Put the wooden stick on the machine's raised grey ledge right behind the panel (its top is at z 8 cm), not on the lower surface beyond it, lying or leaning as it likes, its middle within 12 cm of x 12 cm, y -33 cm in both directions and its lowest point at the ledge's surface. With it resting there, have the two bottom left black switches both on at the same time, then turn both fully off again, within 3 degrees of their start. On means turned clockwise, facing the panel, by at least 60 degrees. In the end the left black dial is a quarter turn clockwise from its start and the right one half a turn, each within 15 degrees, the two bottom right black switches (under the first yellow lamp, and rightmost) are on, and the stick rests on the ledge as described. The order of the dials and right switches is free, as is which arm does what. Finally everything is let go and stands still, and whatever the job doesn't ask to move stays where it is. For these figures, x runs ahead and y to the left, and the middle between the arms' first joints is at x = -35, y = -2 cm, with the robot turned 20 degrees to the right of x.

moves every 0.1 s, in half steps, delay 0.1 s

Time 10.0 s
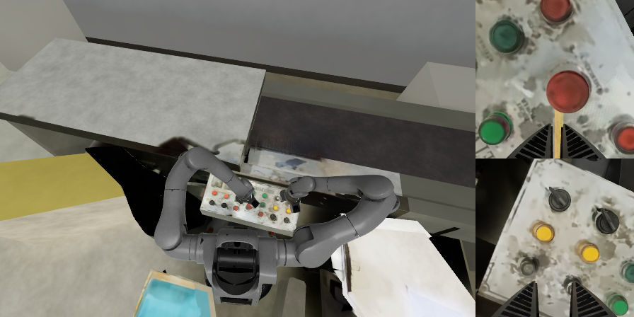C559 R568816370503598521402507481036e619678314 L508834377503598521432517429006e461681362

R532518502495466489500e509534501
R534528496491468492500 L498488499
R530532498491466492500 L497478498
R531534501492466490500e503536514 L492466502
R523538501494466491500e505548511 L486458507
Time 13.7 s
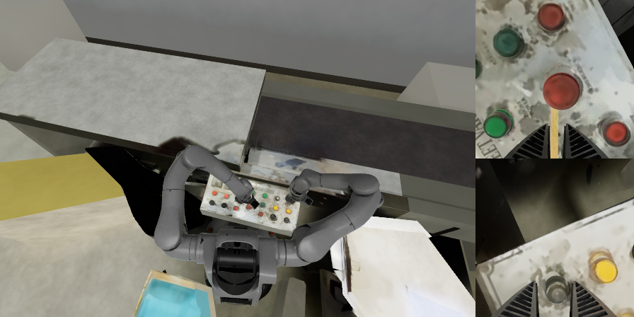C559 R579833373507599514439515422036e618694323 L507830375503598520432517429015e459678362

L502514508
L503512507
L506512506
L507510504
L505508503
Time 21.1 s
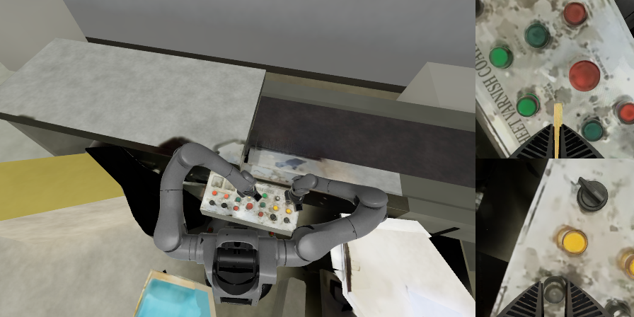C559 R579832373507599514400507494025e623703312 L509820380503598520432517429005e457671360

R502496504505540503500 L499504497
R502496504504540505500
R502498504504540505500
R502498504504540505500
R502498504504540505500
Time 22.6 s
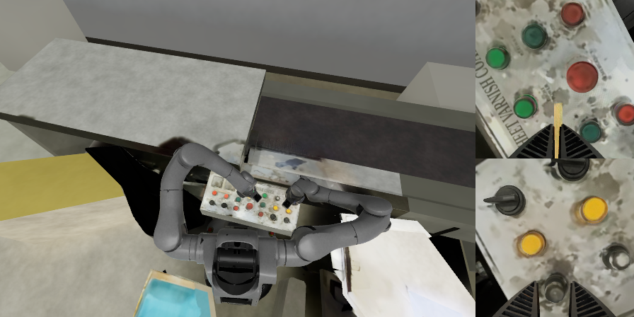C559 R579832373507599515428495569034e625706305 L509820380502598520432516429005e457671360

hold
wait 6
R500500500498484499500 L518484502498494499500
R500500500498468496500 L537470506499486497500
R500500500497452493500 L544468525499484497500
R499498502496442492500 L544470539499486497500
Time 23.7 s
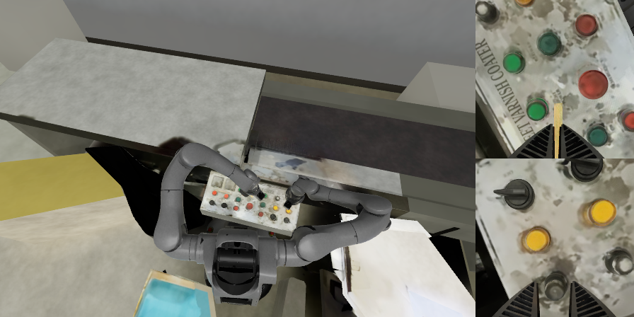C559 R579832373508599515418498558034e625705306 L514816381503598520436517425005e459671359

R500498500496444492500 L543472541499488497500
R502498501496438492500 L540478544499490497500
R501500498495428489500 L538482555499488497500
R504498498493430488500 L537484556501490496500e516516501
R503498495493430488500e491492528 L535490560501490496500e517522504
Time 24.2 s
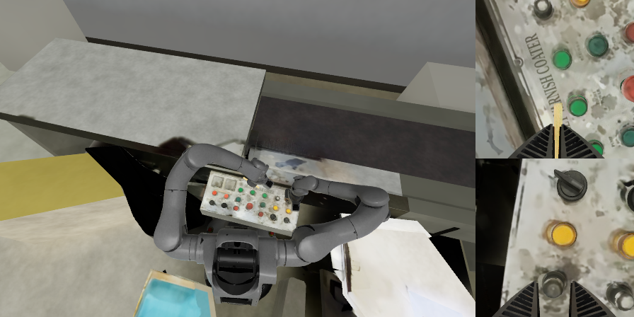C559 R579832374507599516400506505034e623699312 L523810393502598520445518418005e464671358

R505500496493426488500e490498525 L531498562499488497500
R503506485491432489500 L527498559499490497500
R505504486491438489500 L525506560499490497500
R503500492492444490500 L522512561499490497500
R503498495494450491500e494496513 L519514554499490497500
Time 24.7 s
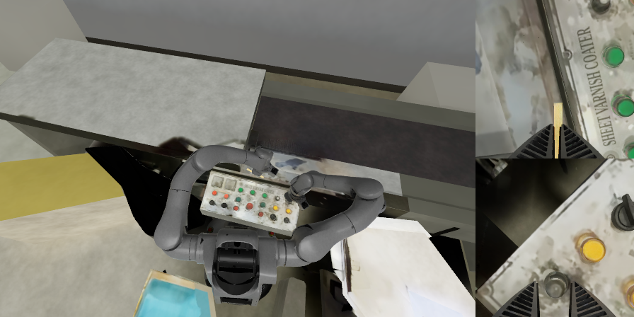C559 R579832374507599515416514447034e620696319 L530809409502598520454519413005e470677358

R502496497496468495500e498502503 L514510533499494497500e511532505
R505504486495478497500 L509514526499494497500e506532506
R507502490496480495500 L506520523499490497500
R507502490496482495500 L504518522499492497500
R506500494498484496500 L505516518498494499500
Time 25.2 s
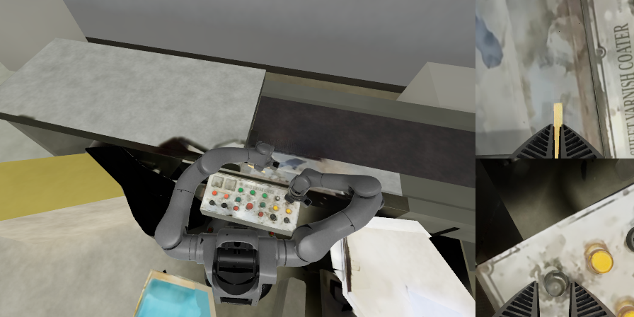C559 R578832374506599515434515427034e619695322 L533812418503598520461520410005e474685358

R507500493498490496500 L504510512
R508502496 L504510505501496498500
R508506496 L504512505501494498500
R508508496e503512495 L502512504499492497500
R507508497e503512495 L503512502499492497500e497522505
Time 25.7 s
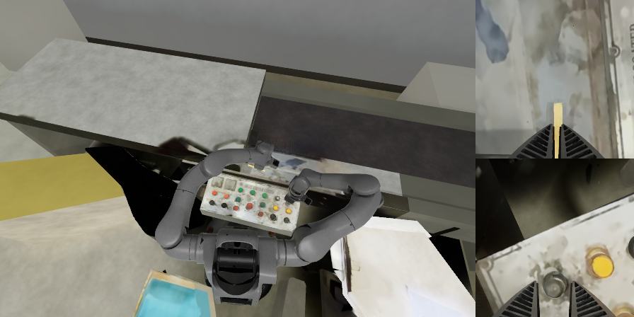C559 R578832374507599515439516423034e618694323 L533815420503598521466520408005e476689358

R509508497 L502510504499494497500e496520507
R508504498 L494514501498488499500
R508502498 L496510502499484497500
R506500499 L503506499499490497500
R506500499 L501504498
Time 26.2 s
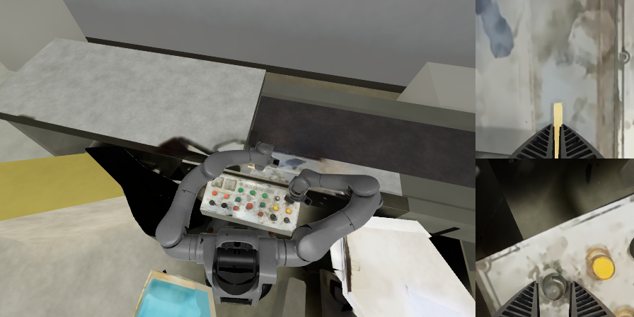C559 R578833373507599515439516423034e619696322 L533817421503598521474521406005e476692359

R507500497
R507500497
R503500499
R503500499
hold
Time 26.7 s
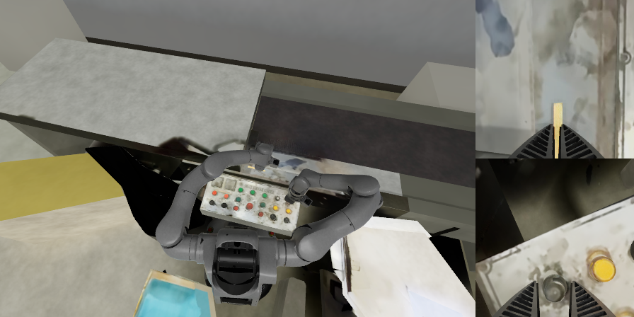C559 R579833373507599514439516423034e619696322 L533817421503598521475521405005e476692359

hold
R503500499 L500500500500500500519
R504502501 L500500500500500500519
R503502499500500500495 L499484497500500500511
R501500498500500500495 L498470492
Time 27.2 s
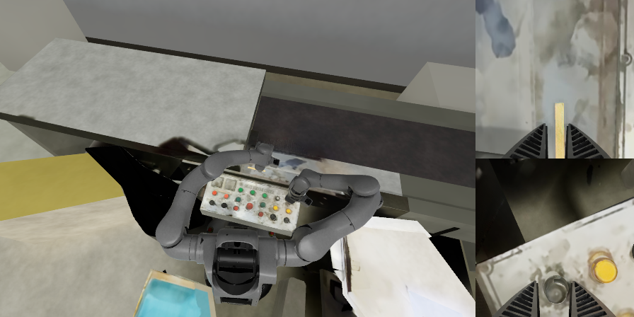C559 R579833373507599515439516422034e619696322 L534817421504598521475521405020e475692359

R499500497500500500494 L486468467499504502500
R501500498500500500494 L475468454502508501500
R500500500500500500494 L478476471502506501500e456478516
R502500501502504501494 L470482477502504501500e453484516
R502500501502510501495 L455490463502506501500
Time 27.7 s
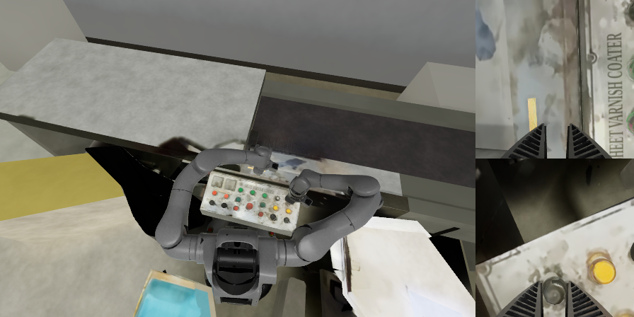C559 R579833373507599514439516423026e619696322 L530813411504598519471520406022e467686362

R502498501501512503495 L447492450501506503500
R502500501502506501507 L467484478
R502500501502512501500 L465486481502504501500
R501498503501520503500 L454488469502506501500
R501498503502524504500 L444490462500506500500
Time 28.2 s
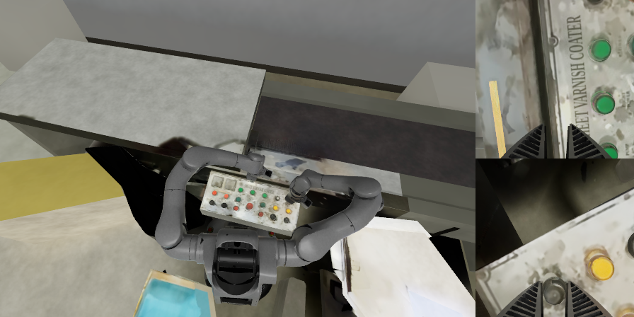C559 R579833373507599514431515429026e620697321 L520813401503598518467518407022e455684364

R501500503502516501500 L465490481
R501500503502516501500 L462490484502504501500e472472495
R501500503502522504500 L451492472502506501500e463466494
R499500504504526505500 L445492468503508499500
R501500506503516502500 L467490485
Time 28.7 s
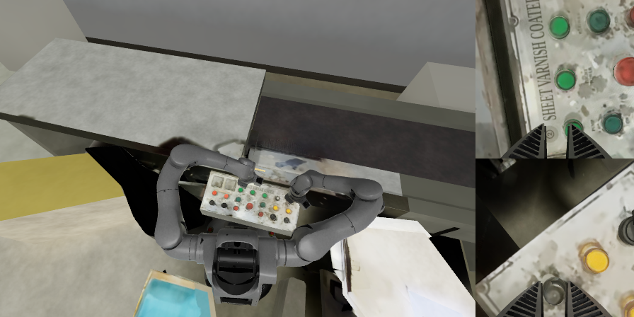C559 R579833373507599514419514443025e620699319 L508814391503598517462517409022e445680365

R501500506502516501500 L462494484502504501500
R499498504502524504500 L448498477502506501500e463474490
R502498504502528504500e507518483 L436500469501506503500e456472487
R501500506503518502500 L467490488
R502502504503516502500 L465494488501504498500
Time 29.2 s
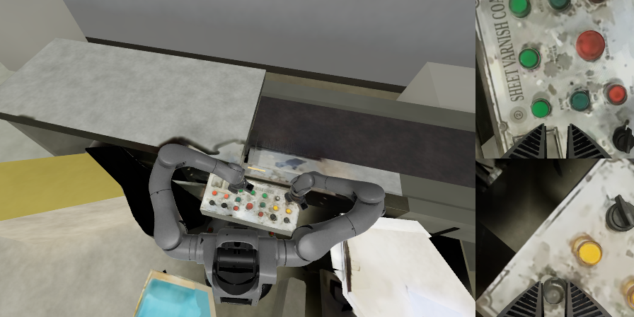C559 R579833372507599514410512458025e622701316 L496815384502599517458516411022e435677364

R501500506503524502500 L449500480501506498500
R501500506503528502500 L442502475503508499500e455476484
R501500506503516502500 L468496490503506499500e478476485
R501500506503516502500 L470494492503506499500
R501500506502524504500 L451502484501506498500
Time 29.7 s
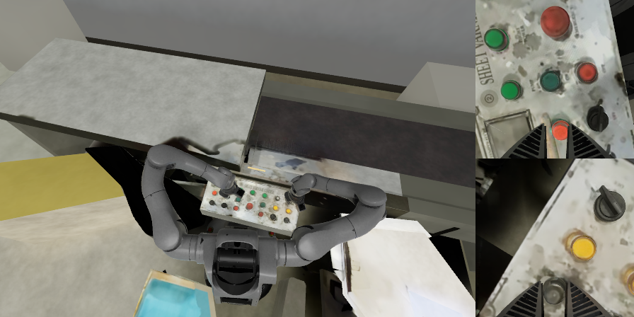C559 R579833372507599514404510473025e623703314 L483817378502599516454515412022e426674361

R501500506502528504500 L441506480501508498500
R501500506503518502500 L470496494
R503498507503518502500 L470498494503504499500
R501498506503524502500e502496494 L452508492503506499500
R503498507503524502500e501494496 L449510490501508498500
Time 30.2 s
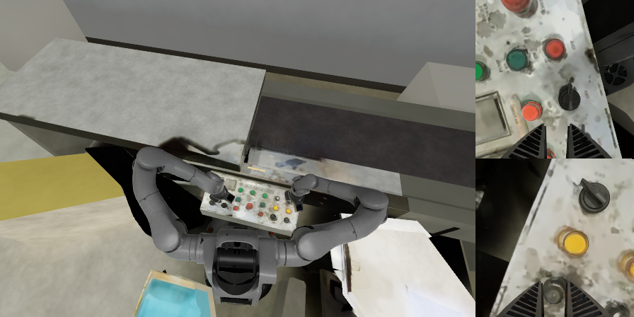C559 R579833373507599514401508491025e623704311 L470821372502599515450514414022e418672358

R503498507503516502500 L471500497501506498500
R504498505503518502500 L477498502501504498500
R502498504503522502500 L476502503503506499500
R504498505502520501500 L479502503503506499500
R504498505502516501507e501490503 L485500504
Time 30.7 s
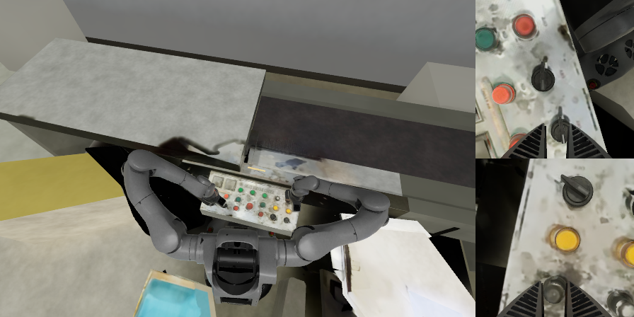C559 R579832373507599514400505508024e624705309 L460824370502599515447514416022e412671355

R502500504502514501500e501488503 L491498506501504498500
R503498507502516501500 L496498507501506498500
R504498505502518501500 L494498508501506498500
R502498504503518502500 L493498510503506499500
R502498504503516502500 L495496511
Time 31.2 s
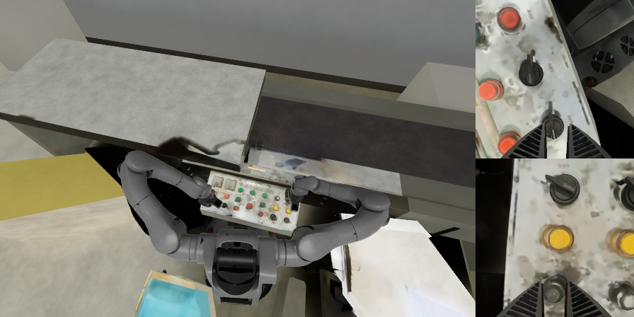C559 R579832373507599514402504520024e624704309 L456826369503599514444513418022e411671354

R502500504502516501500 L496496509502504501500
R503500502502512501500e499492504 L501496510
R503498502503522502500 L502494508e489500495
R504496505502536504500 L502494508e487502494
R503498502502542504500 L502496504
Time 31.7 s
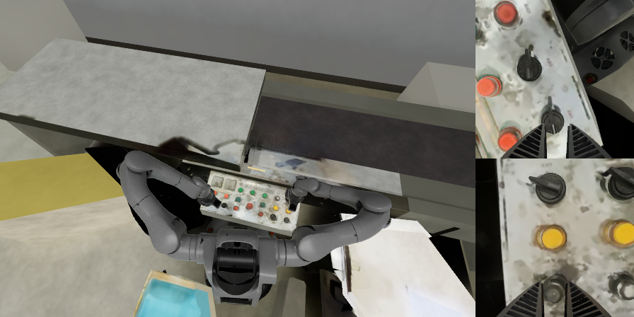C559 R579832373506599514408500539024e625704307 L455826370502599515442514419022e410671354

R503498502504542505500
R503498502504540505500
R503498502502538504500
R503498502503530502500
R503500502503522502500
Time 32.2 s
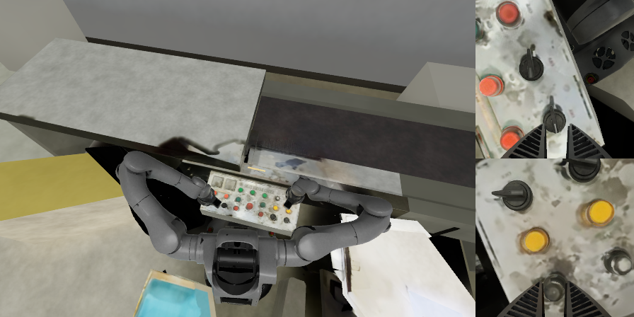C559 R579832373507599515424496565023e625707304 L455825370502599515442514420022e409671353

R503500502502512501514e500488507
R503500502500506500513e498486511
R503494507500502500507
R501496506
R498496503
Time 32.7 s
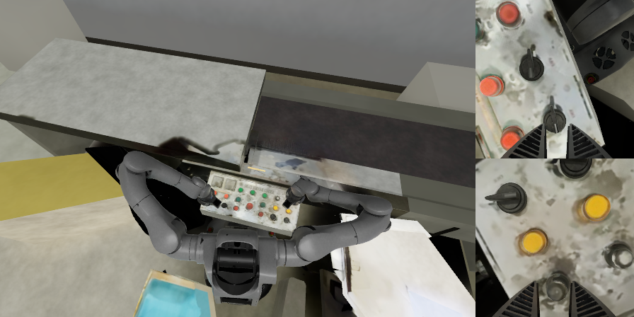C559 R580832373508599515428496569034e625706305 L455825370502599515442514420022e409671353

R496498502
hold
hold
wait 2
R498484496501484498500 L501518506
R494470494502466497500 L501536510
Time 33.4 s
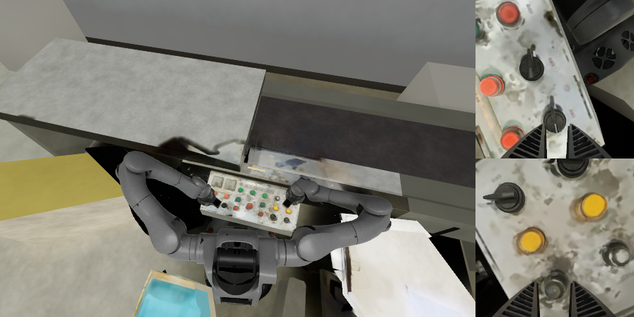C559 R579831373507599515426495567034e625705305 L455826370502599515442514420022e410672354

R478470500501460496500 L501538510
R466474508501460496500 L502532504
R453484512502458494500 L503520502
R443490517503458495500 L503512502
R442502511501458496500 L505506503500510500487
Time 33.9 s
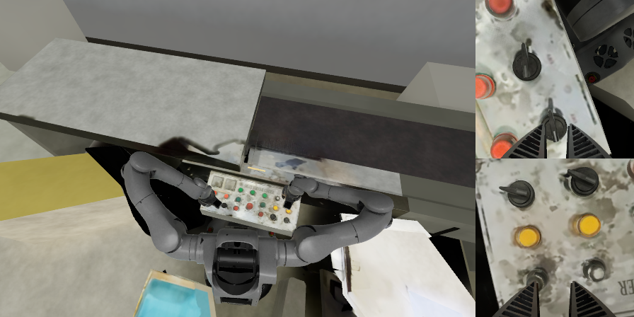C559 R571825375505598518408497540034e624701308 L455833372502599515442513419022e412676357

R451508505499462494500 L503502502500518500487
R470508502501474496500 L500500500500514500494
R479512503501472496500 L498496503499524504500
R479516505502464494500 L498496503500538507500
R486512503501474496500 L498496503501528506500e513486499
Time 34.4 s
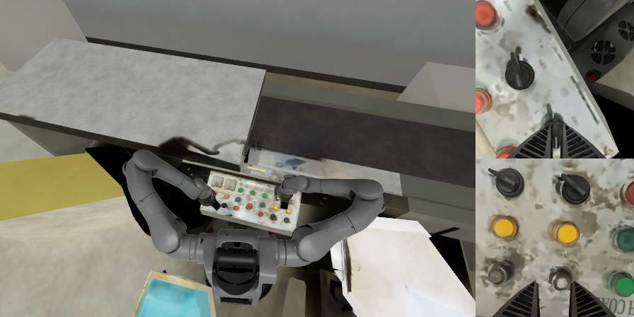C559 R561826378503598521401500512034e620697320 L456834372503599515428512431009e415675358

R495506497498448489500 L498496503501536506500e516484498
R501502498498412482500 L499496502502554508500
R500500500500500500500 L500500500500500500500
R500500500500500500500 L500500500500500500500
R499502504502478497500 L502504497500514500500
